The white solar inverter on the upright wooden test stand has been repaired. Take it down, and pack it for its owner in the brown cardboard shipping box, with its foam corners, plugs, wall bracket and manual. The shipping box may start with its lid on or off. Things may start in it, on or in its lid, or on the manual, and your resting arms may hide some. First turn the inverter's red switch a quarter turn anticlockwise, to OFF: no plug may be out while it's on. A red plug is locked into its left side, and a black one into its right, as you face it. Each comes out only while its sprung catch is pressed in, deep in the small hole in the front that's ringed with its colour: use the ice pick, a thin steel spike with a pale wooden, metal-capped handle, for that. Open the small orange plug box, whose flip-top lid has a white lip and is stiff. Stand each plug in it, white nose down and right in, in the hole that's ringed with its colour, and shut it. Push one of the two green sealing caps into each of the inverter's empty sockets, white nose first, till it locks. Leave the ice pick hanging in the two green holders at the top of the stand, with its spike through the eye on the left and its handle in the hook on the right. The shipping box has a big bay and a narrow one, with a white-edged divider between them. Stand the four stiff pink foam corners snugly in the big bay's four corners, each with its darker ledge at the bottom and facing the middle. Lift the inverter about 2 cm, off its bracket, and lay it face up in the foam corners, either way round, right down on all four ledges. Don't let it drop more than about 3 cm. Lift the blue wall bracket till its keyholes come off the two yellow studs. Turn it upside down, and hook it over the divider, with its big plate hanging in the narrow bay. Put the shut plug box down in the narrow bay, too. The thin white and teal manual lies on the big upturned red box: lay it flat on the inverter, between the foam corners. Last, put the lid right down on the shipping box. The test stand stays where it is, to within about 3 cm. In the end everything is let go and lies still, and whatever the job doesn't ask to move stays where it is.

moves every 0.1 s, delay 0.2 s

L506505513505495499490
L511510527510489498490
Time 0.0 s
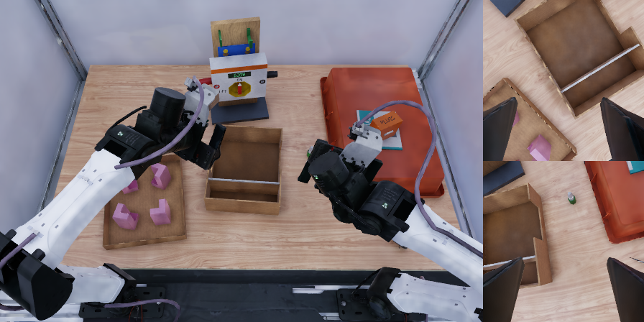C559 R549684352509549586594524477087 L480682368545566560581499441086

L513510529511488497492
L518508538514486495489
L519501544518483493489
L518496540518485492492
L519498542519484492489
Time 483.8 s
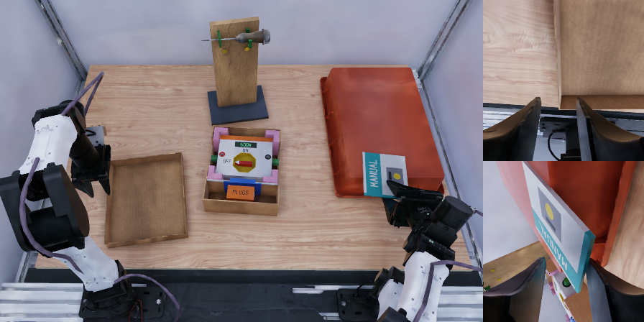C559 R594715353506550586495587450041 L410718354501600499599499514036

R501496501
R501496501
R501497501
hold
hold
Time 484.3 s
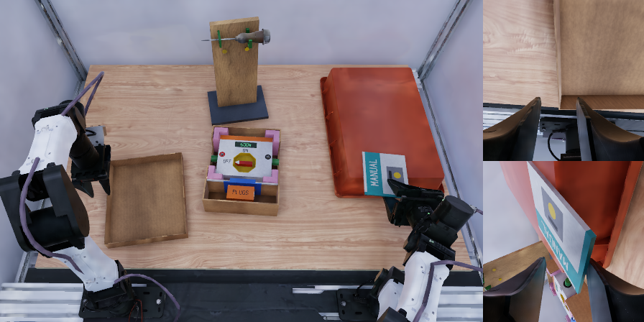C559 R595714354506549587496587451041 L410718354501600499599499514036

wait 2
R500502504
R500504508500501500500
R501506511
R501507512499503500500
R503507510500504500500
R504506509500504499500
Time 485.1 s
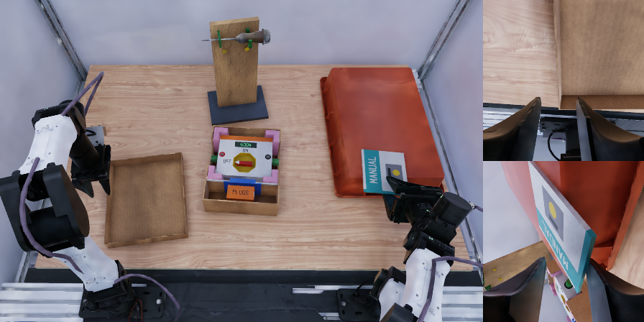C559 R594715356505549587496587451041 L410718354501600499599499514036

R504507509501505499500
R503509508500504500500
R502509506499504500500
R503509501499503500500
R502508499499503500500
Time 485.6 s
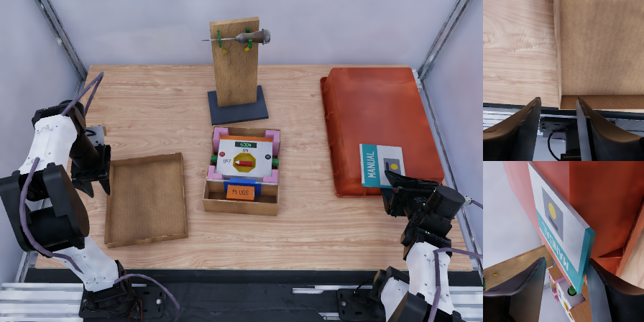C559 R594715361508548587496588452041 L410718354501600499599499514036

R501508497
R500509496
R500510496
R499510496
R498509496
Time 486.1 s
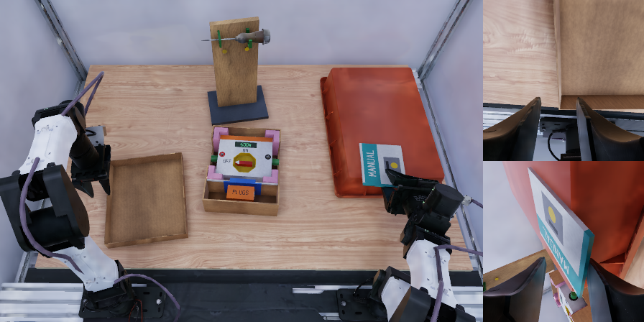C559 R595715361510548587495588452041 L410718354501600499599499514036

R498508496
R499505497
R499503499
R500502499
hold
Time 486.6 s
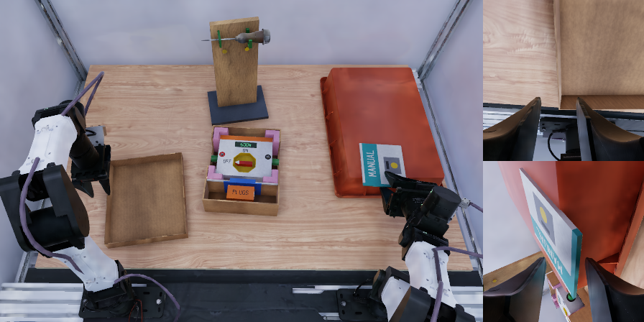C559 R595717360510549587494587451041 L410718354501600499599499514036

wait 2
R498499502499499500500
R496496504
R497487505499498500487
R499479505499499501487
R502470507500500500481
R502463508501500500490
R502463509501500500483
R501465509500500500489
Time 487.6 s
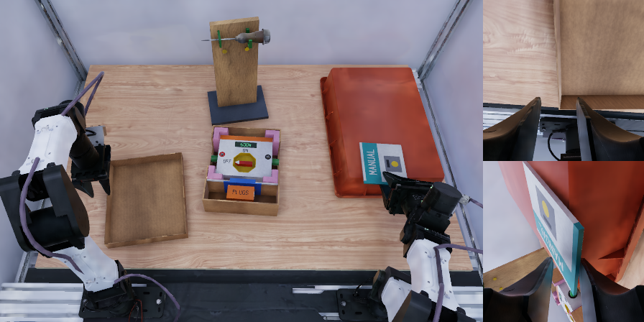C559 R594713362509549586495587451020 L410718354501600499599499514036

R501475507499500501483
R500483505499500501490
R501491503499501501495
R500495501
R500496501
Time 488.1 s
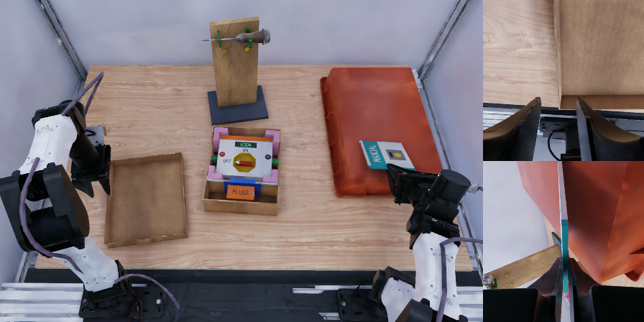C559 R594705364509548587496588452005 L410718354501600499599499514036

R493481503498496501496
R485468505498492500496
R471466508498485500496
R460474509499479499496
R466487507499482499496
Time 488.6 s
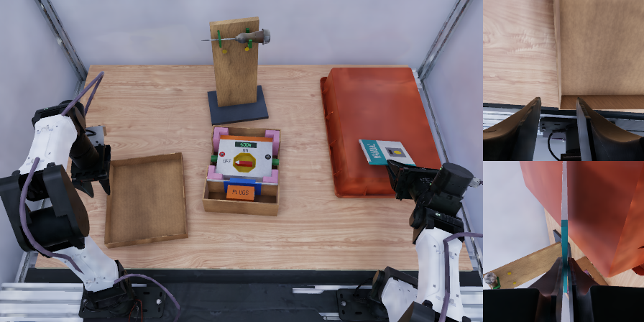C559 R591698365505550586497587450004 L410718354501600499599499514036

R463490507499480499496
R461486509501478498496
R467481510503480497496
R462479512505478498496
R461481511504477498496
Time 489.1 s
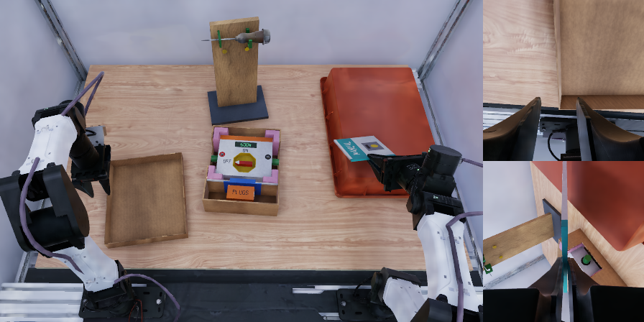C559 R577697368484555582509583445004 L410718354501600499599499514036

R467483509504480498496
R462482510504477499496
R460482510504476499496
R467484509504480499496
R461485509504477499496
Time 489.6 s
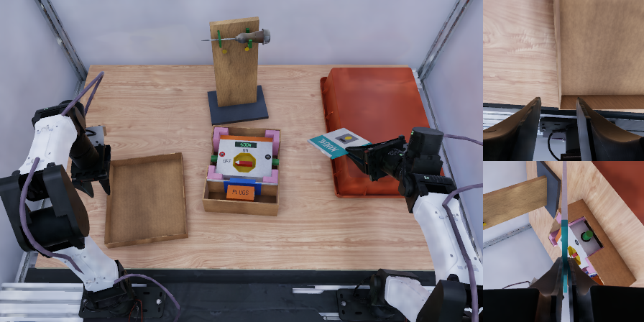C559 R565695371467557576522582448004 L410718354501600499599499514036

R459485508504476500496
R466485508504480500496
R461486508504477500496
R460488507504476500496
R466488506504479501496
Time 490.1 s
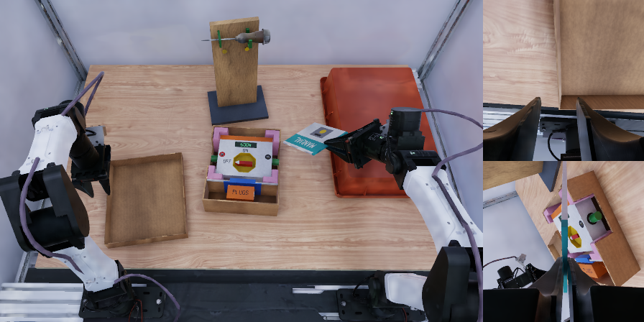C559 R552694375451559565535581453004 L410718354501600499599499514036

R462490506504477501496
R460491505503476501496
R466489505504479501496
R461491506504477502496
R460493503503475502496
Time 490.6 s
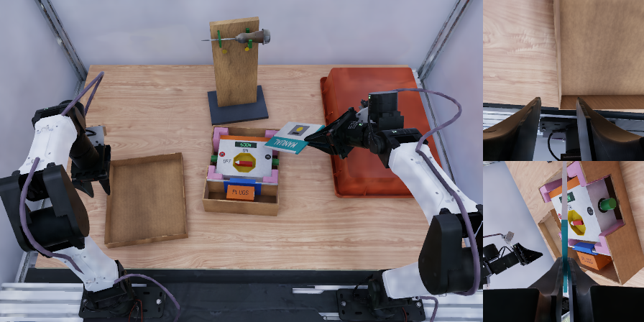C559 R538694379438560551546580462004 L410718354501600499599499514036

R467492503503479502496
R463494503503477502496
R461496500502475502496
R467493501502479503496
R463496502501476503496
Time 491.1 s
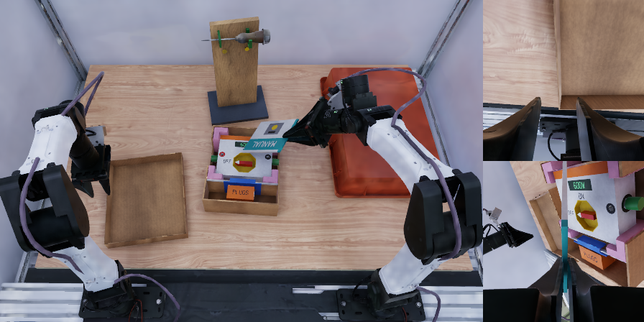C559 R526695382429561535555579473004 L410718354501600499599499514036

R465498498500476503496
R468495499500478503496
R471499497500480504496
R476501492499482503496
R480499494500484504496
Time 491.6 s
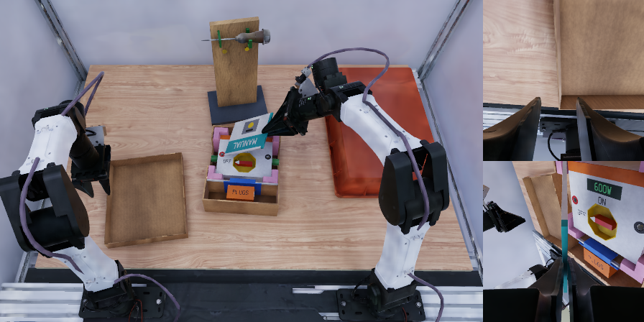C559 R513697386424562518561578486004 L410718354501600499599499514036

R484497495500487504496
R490499493500490504496
R494499493500493505496
R496500494500495505496
R496501495500495505496
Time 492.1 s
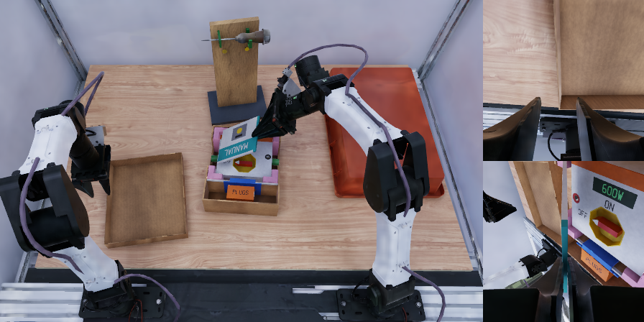C559 R509700386423563509563577491004 L410718354501600499599499514036

R496504495500496505496
R496507495500496505496
R496508495500496505496
R496505495500496505496
R496501496501496505496
R496500496501496505496
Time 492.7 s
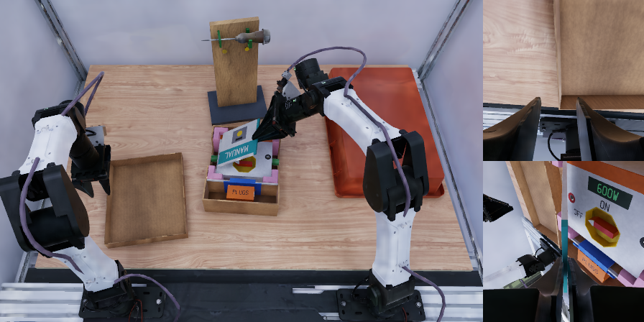C559 R509702385423563509563577491004 L410718354501600499599499514036

R496500496500496505496
R496500496500496505496
R497499497500497504496
R498500498
R500500499
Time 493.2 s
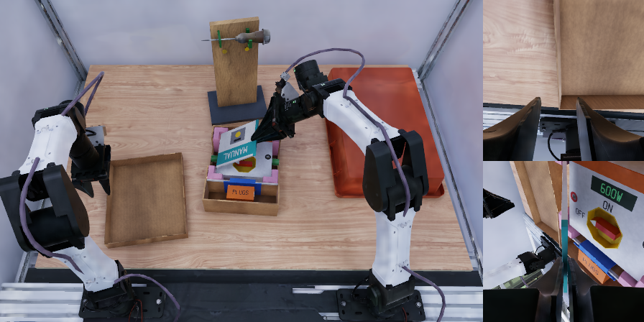C559 R508703385420560507560580494004 L410718354501600499599499514036

hold
hold
hold
hold
R501505500
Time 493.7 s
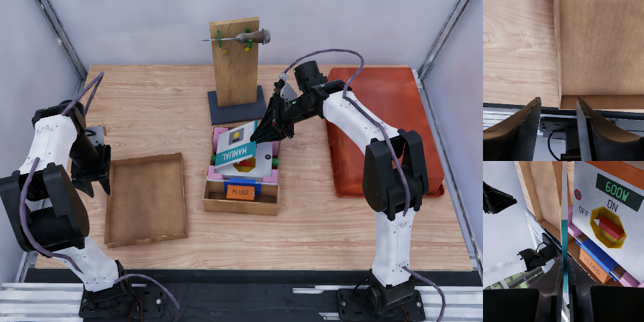C559 R508702384419559506559581494004 L410718354501600499599499514036

R501508500501500499496
R501512499
R501513500
R503514501502500499514
R504514502502501500505
R505518502501501499510
R505518502
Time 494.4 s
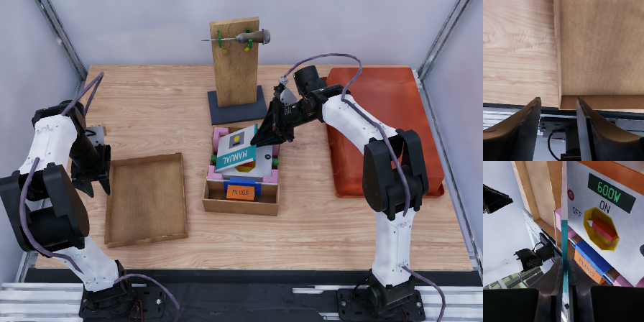C559 R508707383419559505559581495013 L410718354501600499599499514036

R505515503502501499508
R507516504
R509517504
R510517506
R510518505
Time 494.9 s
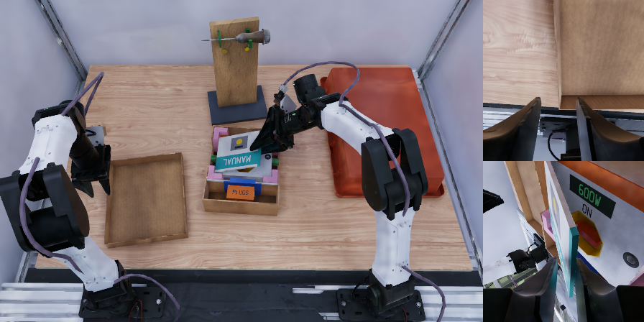C559 R509713382419559505559581495017 L410718354501600499599499514036

R509517505
R508517503
R508516503
R513512503
R518507503
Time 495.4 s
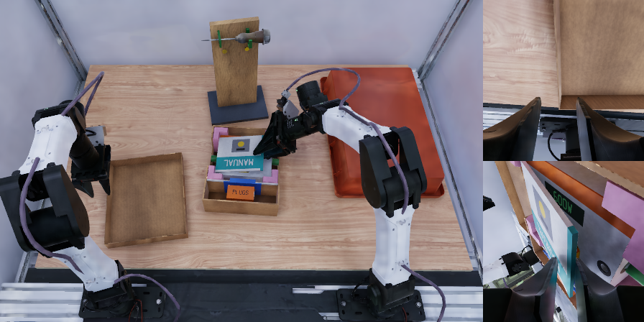C559 R511719383420559505559580495017 L410718354501600499599499514036

R522503502
R522501501
R518500498
R517500497
R516499496499501497500
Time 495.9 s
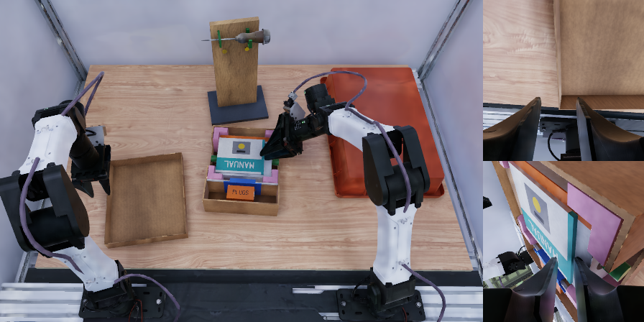C559 R516721384418557506557582496017 L410718354501600499599499514036

R517499495499501497500
R518498495498502497500
R518497494498502496500
R517497495498502496500
R514497495499502495500
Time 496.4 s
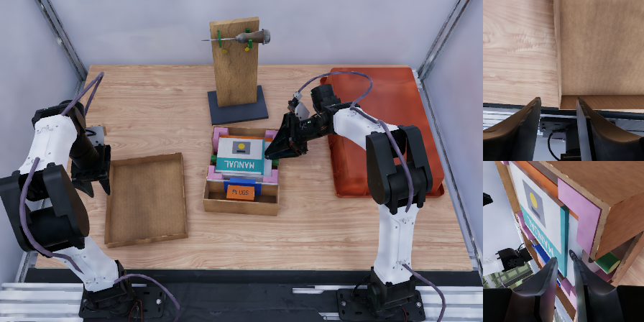C559 R519721384417556506556583497017 L410718354501600499599499514036

R512497495499501495500
R509496496499501496500
R508495497500502496500
R508494498500502496500
R507494499500502496500
